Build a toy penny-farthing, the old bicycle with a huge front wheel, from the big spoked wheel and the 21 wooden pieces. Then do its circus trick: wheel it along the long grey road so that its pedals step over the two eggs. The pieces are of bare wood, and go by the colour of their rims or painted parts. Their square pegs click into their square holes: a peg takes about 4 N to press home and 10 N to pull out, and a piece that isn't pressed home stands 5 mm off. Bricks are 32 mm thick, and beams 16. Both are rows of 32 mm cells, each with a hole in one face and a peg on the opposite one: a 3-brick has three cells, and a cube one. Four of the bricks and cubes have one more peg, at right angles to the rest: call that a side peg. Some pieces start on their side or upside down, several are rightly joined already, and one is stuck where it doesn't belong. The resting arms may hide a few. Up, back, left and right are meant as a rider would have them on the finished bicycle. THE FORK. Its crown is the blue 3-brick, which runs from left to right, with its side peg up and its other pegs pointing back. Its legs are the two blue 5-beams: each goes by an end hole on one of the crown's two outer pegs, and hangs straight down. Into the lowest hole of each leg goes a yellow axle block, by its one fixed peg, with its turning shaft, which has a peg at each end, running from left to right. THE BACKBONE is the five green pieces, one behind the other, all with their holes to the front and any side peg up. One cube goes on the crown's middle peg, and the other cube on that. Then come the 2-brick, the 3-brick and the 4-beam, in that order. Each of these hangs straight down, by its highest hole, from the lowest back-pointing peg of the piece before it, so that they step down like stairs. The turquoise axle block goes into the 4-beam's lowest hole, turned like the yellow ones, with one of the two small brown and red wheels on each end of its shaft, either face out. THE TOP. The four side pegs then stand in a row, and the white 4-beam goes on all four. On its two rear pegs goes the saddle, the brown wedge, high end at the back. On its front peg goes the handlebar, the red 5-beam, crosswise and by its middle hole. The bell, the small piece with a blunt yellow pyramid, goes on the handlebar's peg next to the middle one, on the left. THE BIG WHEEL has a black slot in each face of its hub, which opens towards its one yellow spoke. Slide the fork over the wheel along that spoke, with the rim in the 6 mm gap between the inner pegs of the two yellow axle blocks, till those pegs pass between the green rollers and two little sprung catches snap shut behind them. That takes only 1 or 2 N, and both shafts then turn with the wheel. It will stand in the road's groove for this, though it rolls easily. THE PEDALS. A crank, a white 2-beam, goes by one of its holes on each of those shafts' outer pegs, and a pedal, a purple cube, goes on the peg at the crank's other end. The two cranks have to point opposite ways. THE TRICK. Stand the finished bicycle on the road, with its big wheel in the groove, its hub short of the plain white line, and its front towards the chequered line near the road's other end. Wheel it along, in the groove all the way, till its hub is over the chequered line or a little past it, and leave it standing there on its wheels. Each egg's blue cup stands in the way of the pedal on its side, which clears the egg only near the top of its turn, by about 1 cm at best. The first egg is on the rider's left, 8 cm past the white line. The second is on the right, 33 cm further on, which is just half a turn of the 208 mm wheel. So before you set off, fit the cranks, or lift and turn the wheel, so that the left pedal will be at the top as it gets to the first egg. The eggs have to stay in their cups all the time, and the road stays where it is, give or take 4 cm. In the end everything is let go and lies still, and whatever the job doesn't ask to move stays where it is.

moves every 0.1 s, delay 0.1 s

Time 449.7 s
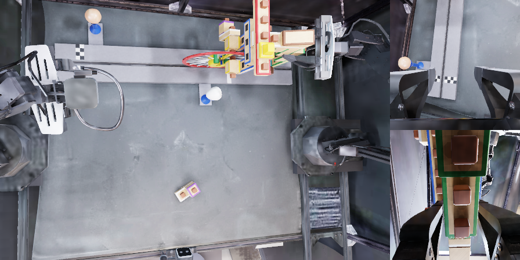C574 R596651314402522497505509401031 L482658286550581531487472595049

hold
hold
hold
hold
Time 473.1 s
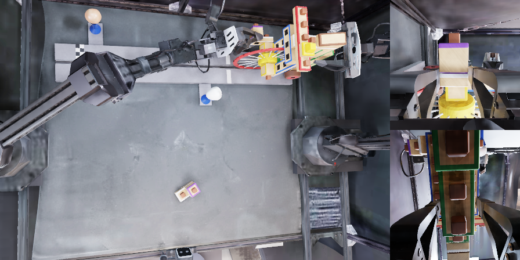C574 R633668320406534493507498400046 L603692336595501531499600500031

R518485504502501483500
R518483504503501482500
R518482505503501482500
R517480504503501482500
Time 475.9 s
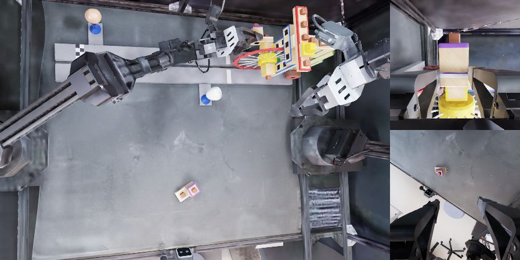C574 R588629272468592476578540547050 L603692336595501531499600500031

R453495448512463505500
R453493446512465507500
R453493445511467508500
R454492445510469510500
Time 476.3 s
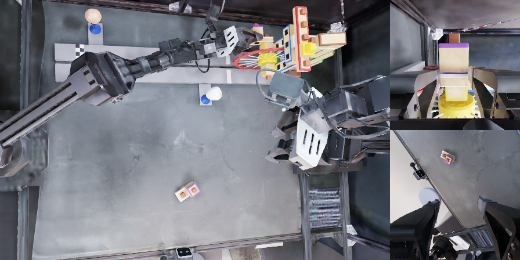C574 R572629251475594475546534582050 L603692336595501531499600500031

R454493446510471511500
R456500447510472510500
R457508448510473509500
R468528461511477503500
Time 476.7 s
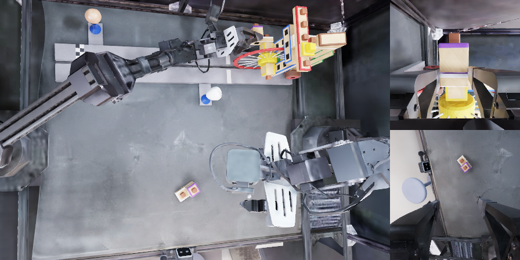C574 R557632231477594476509526596050 L603692336595501531499600500031

R478544476512481497500
R486556489512484492500
R491560495511485490500
R494563498511485488500
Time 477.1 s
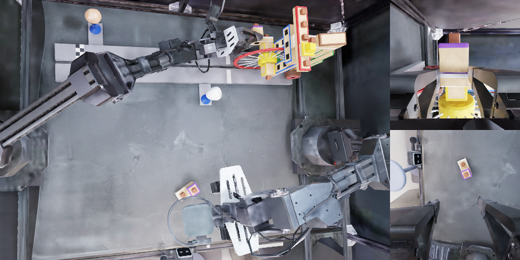C574 R551651221490598486484513598050 L603692336595501531499600500031

R494564498511485488500
R495564497510485489500
R495564497510485489500
R495562497509484490500
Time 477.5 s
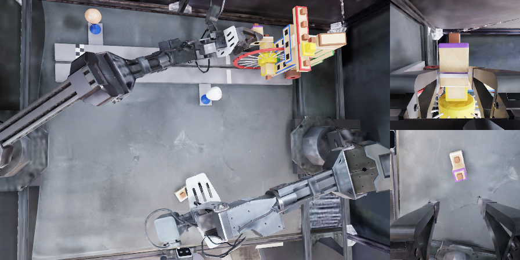C574 R550676220509600499467504594050 L603692336595501531499600500031

R494560497508485491500
R493548497506487495500
R493540498504489497500
R494526500502493500500
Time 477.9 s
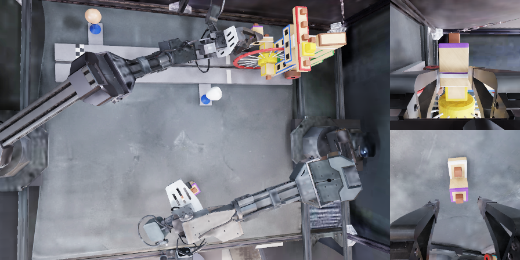C574 R551700219523597512450501587050 L603692336595501531499600500031

R496518501501497502500
R496505502500499503500
R496498501500500503500
R495493501500500503500
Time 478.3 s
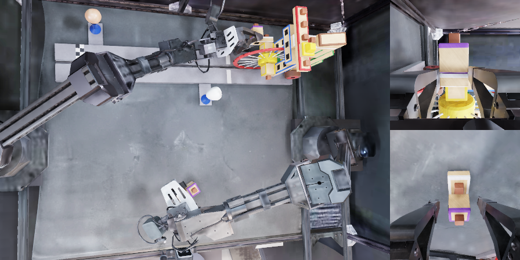C574 R551709220524596514446501584050 L603692336595501531499600500031

R495492500500500503500
R495491500500500503500
R495491500500500503500
R496491500499500503500
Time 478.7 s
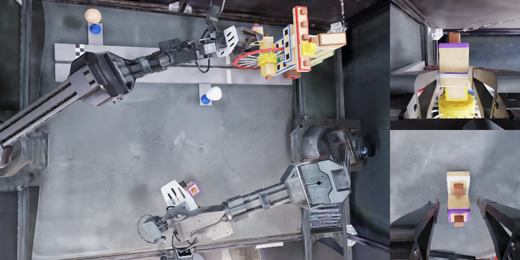C574 R551709220524596515446500584050 L603692336595501531499600500031

R496492499
R496492499
R497492500
R498494500
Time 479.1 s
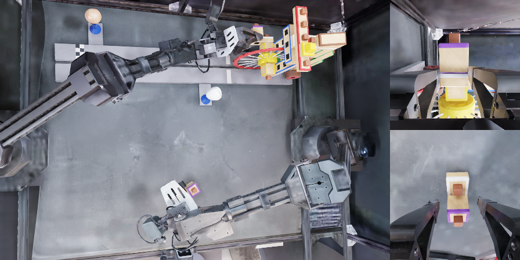C574 R550709220523596515446500584050 L603692336595501531499600500031

R498495500
R499497500
hold
hold
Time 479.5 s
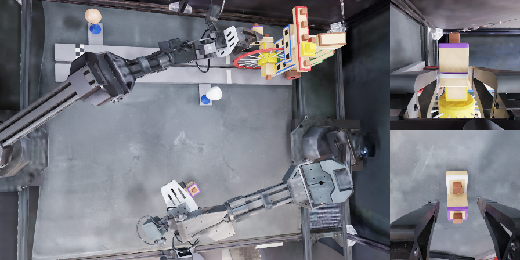C574 R550707220522597514446500584050 L603692336595501531499600500031

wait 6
R502510501
R505519502
R508525503
R509525504
R506516503
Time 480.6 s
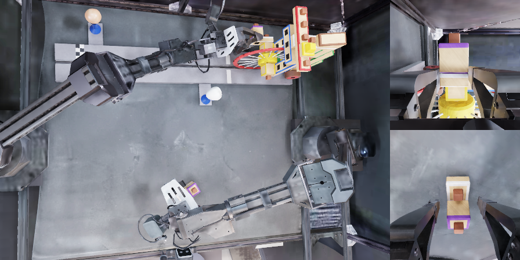C574 R551712220521597514446500584050 L603692336595501531499600500031

R504508503
R503504502
R503504502
R503503502
